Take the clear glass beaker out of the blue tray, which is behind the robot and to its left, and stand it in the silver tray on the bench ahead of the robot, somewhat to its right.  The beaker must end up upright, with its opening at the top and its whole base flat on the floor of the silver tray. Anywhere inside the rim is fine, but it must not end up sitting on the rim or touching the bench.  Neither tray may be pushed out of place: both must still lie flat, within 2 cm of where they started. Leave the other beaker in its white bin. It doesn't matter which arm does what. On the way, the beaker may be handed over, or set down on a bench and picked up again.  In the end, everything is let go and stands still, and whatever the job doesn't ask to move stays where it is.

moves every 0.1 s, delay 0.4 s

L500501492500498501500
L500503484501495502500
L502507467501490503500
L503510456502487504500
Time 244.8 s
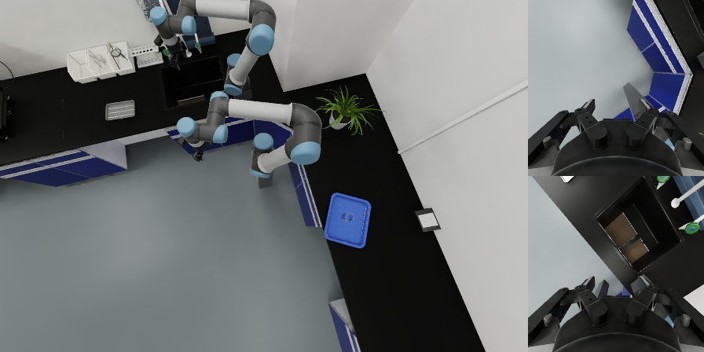C576 R370760487499600500539500592085 L415761344500600501540500592085

L511515441501483505500
L516518434502480506500
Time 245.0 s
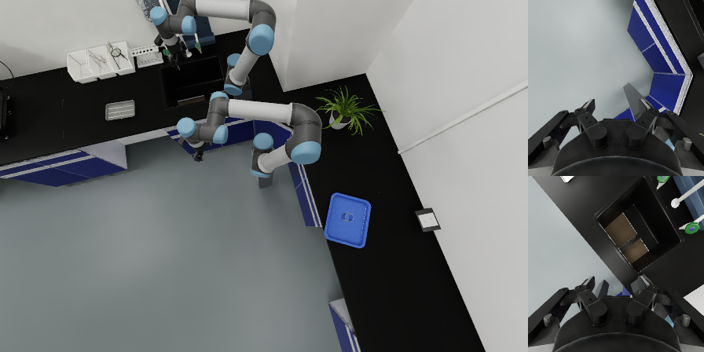C576 R370760487499600500539500592085 L415761344499600501540500592085

L526522432501478507500
L531523434501478507500
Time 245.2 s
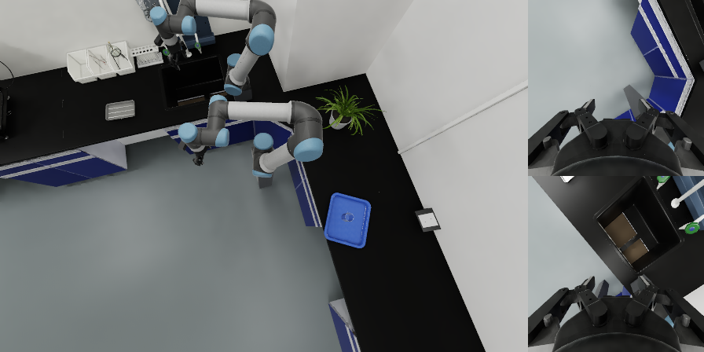C576 R370760487499600500539500592085 L415761339497600501535500594085

L540524440500479507500
L544524443500479507500
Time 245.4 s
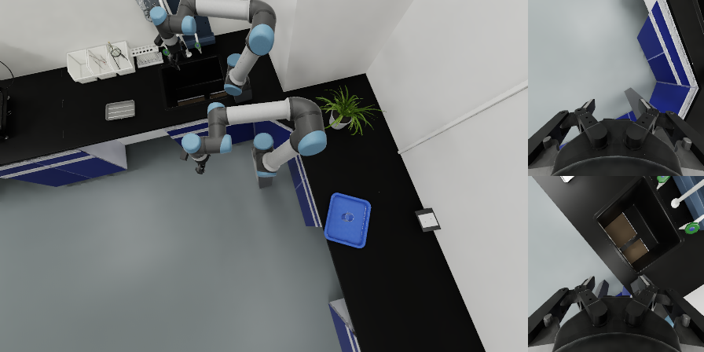C576 R370760487499600500539500592085 L416764326492600502522500598085

L551526449500479507500
L553526452499479507500
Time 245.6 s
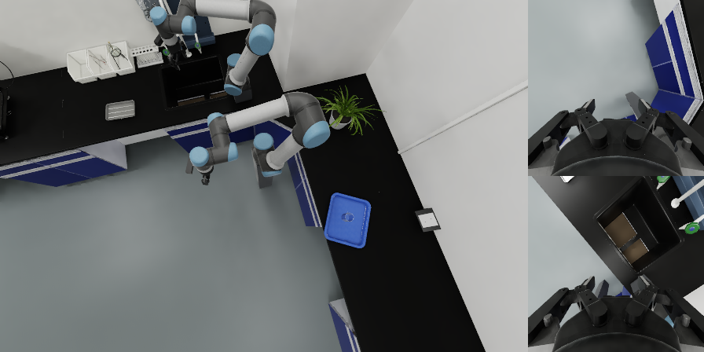C576 R370760487499600500539500592085 L421767313487599501508500600085

L558527457499478506500
L560527460498478506500
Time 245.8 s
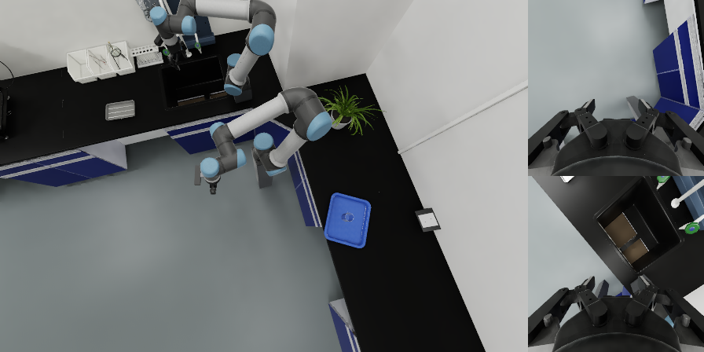C576 R370760487499600500539500592085 L428771302482598499494500600085

L563528465498478506500
L564527467497479507500
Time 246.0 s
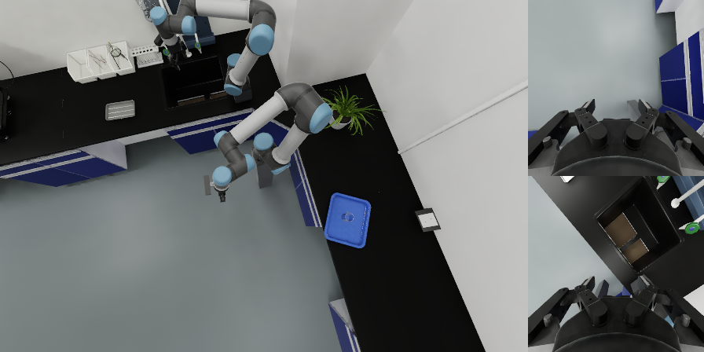C576 R370760487499600500539500592085 L437775292477597495480500598085

L566527472497479506500
L568527474496479506500
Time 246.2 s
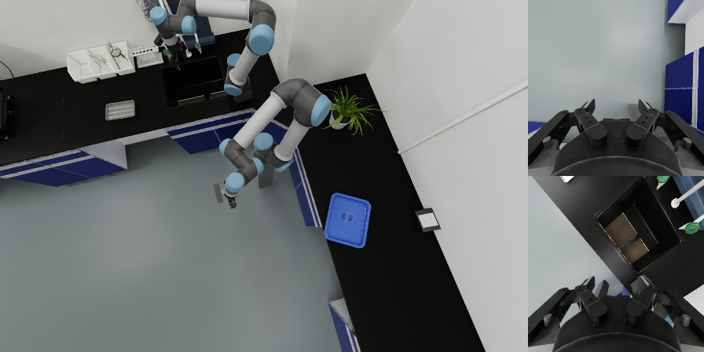C576 R370760487499600500539500592085 L445779285475596492470500595085

L569528478496478505500
L569528480495478506500
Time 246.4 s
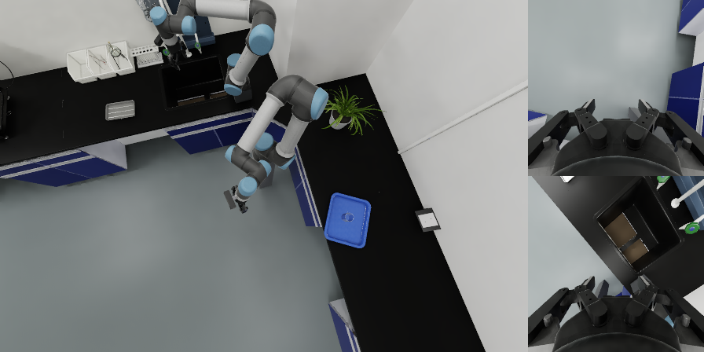C576 R370760487499600500539500592085 L459784277472595485454500589085

L569528484495479505500
L571528486495479505500
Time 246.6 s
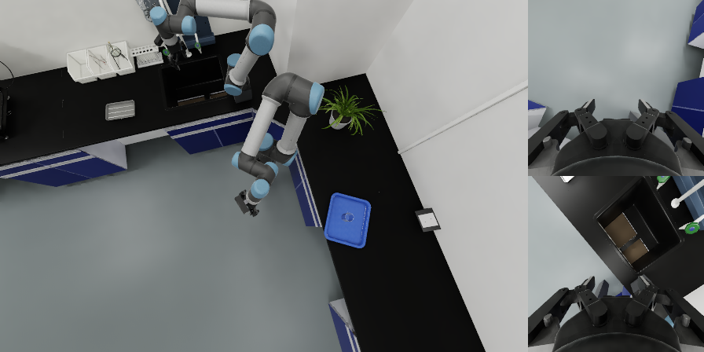C576 R370760487499600500539500592085 L471789271470593479442500582085

L571527488495479504500
L571527490495478504500
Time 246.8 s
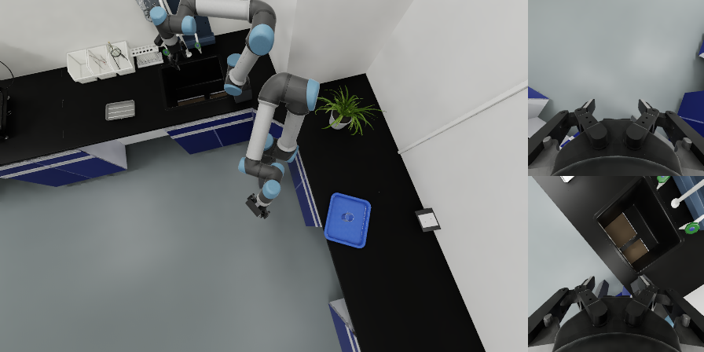C576 R370760487499600500539500592085 L483793266470591471431500573085

L571527492494478503500
L572528494494478503500
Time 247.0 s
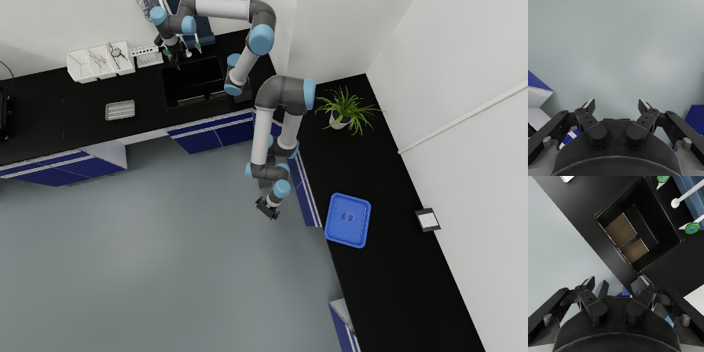C576 R370760487499600500539500592085 L496798263471589464422500563085

L572528496493479503500
L572527498494479503500
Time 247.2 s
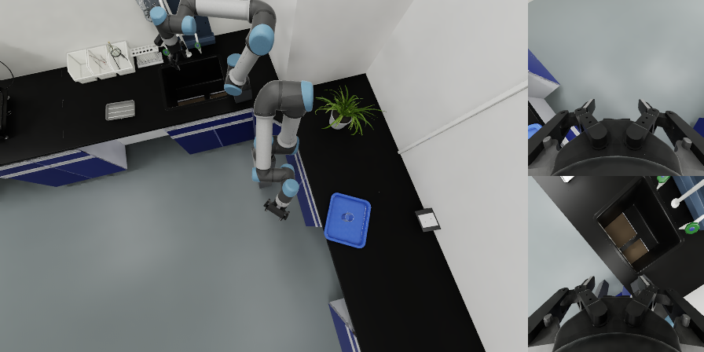C576 R370760487499600500539500592085 L509802260474586457414500551085

L572527500493478502500
L572526501493478501500
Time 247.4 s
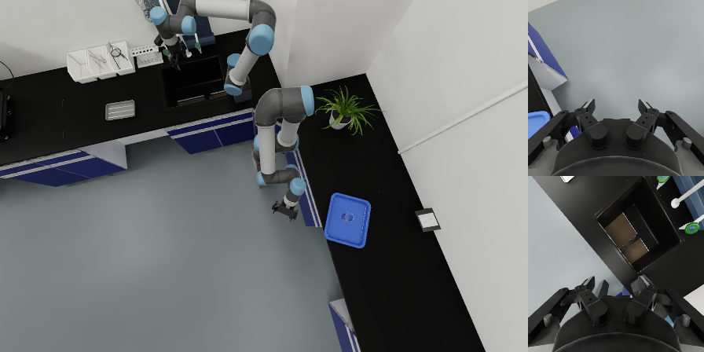C576 R370760487499600500539500592085 L522807258479584450408500539085

L572527503493478500500
L572526504493479500500
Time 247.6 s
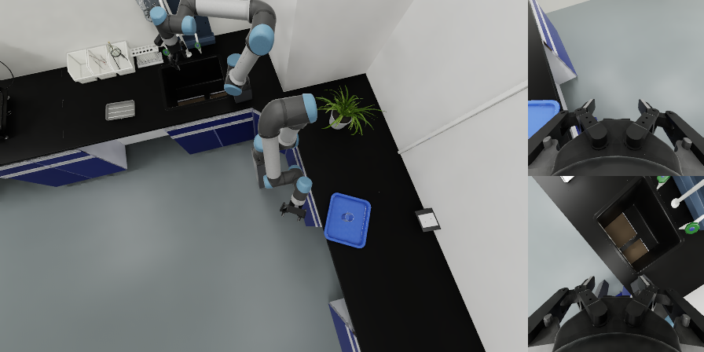C576 R370760487499600500539500592085 L532810257484582445404500529085

L572527506493478500500
L573527508493478500500
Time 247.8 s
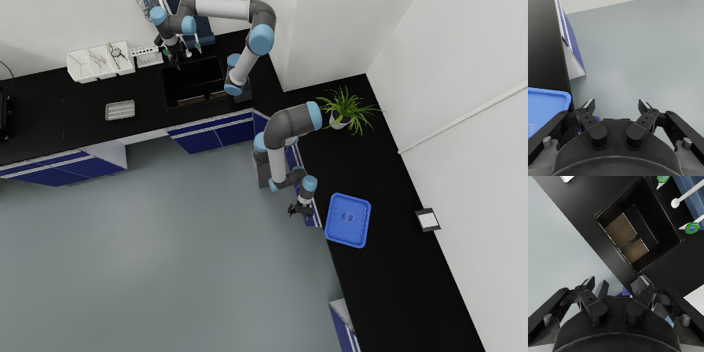C576 R370760487499600500539500592085 L546815257490579439401500516085

L572527510494478499500
L573527512494478498500
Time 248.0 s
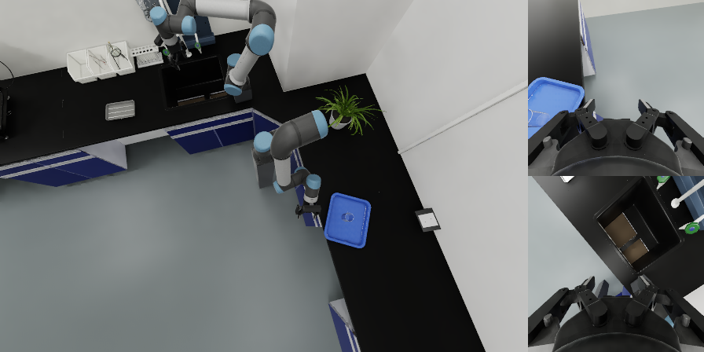C576 R370760487499600500539500592085 L562820257501575434400500498085

L571526514493478497500
L571527515493478497500
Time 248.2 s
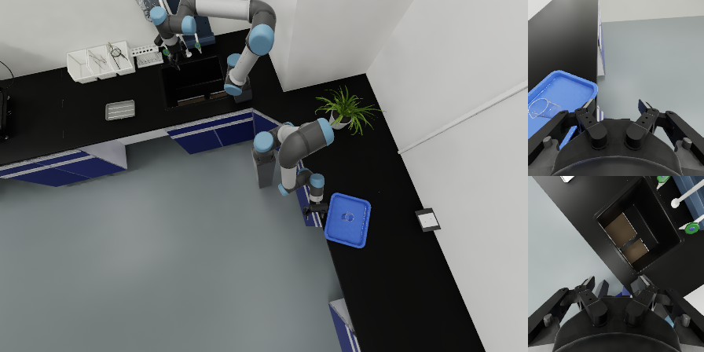C576 R370760487499600500539500592085 L576825257511571431401500484085

L562524515494481497500
L555522514496483498500
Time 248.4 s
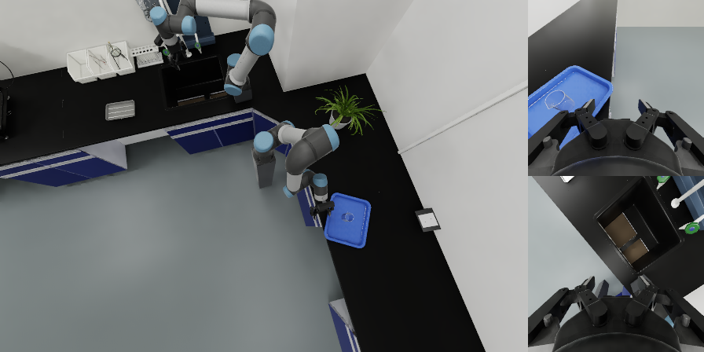C576 R370760487499600500539500592085 L589829259521568430404500471085

L541517513497487498500
L534514511498490499500
